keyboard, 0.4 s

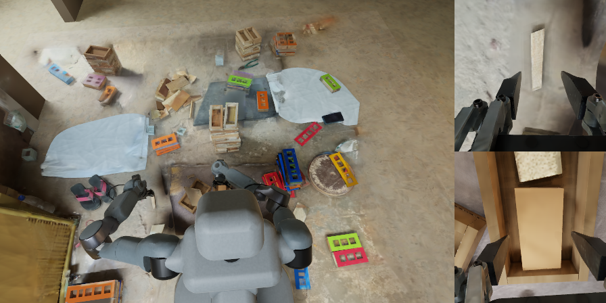R -67 1493 561, 0 100 0, 100 0 0, 71. L -525 1479 499, -5 98 17, 96 0 28, 45. Camera 1587, -2 87 49, 100 2 0

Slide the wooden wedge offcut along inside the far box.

R> f11 x1 L> x1
